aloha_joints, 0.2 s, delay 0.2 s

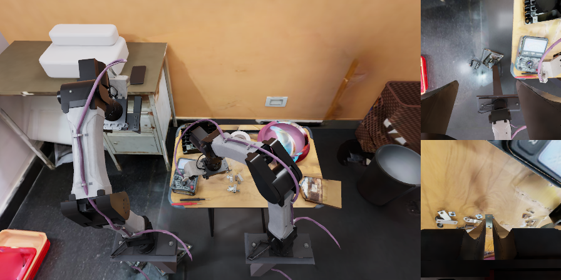R joints 42 107 71 -52 0 -69, 268 -34 35, 4 4 -100, 93 35 5, 9. L joints 10 85 111 -88 6 11, 273 269 312, 48 -1 -88, -3 -100 -1, 87. Camera -178 -24 905, 57 4 -82, 2 -100 -3
[0.177, 1.484, 1.939, -1.531, 0.099, 0.187, 1.00, 0.730, 1.860, 1.247, -0.902, 0.002, -1.202, 0.11]

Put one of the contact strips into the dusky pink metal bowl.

[0.177, 1.484, 1.939, -1.531, 0.099, 0.187, 1.00, 0.391, 1.853, 1.377, -1.034, -0.001, -1.324, 0.00]
